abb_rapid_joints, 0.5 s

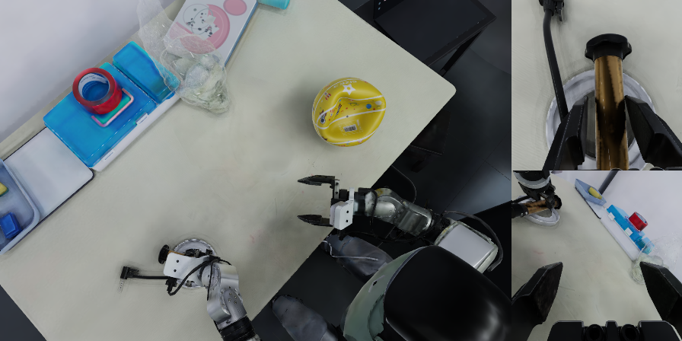R joints 10 -27 11 -36 -18 6 25, 256 -69 144, 79 58 -21, 57 -56 59, 79. L joints -33 36 -23 15 -84 27 53, 368 206 30, 60 21 -77, 48 -86 14, 35. Camera 189 139 977, 21 -21 -95, -72 -70 -1
T_ROB_R: MoveAbsJ [10.0,-26.6,10.9,-35.9,-17.7,6.1,24.6], vmax, fine, tool0;
T_ROB_R: g_MoveTo 79.4;
T_ROB_L: MoveAbsJ [-33.4,35.6,-22.7,14.8,-83.9,26.6,53.4], vmax, fine, tool0;
T_ROB_L: g_MoveTo 35.5;

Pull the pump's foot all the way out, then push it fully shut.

T_ROB_R: g_MoveTo 79.7;
T_ROB_L: MoveAbsJ [-32.4,40.5,-16.8,-1.8,-93.0,31.6,68.7], vmax, fine, tool0;
T_ROB_L: g_MoveTo 62.1;
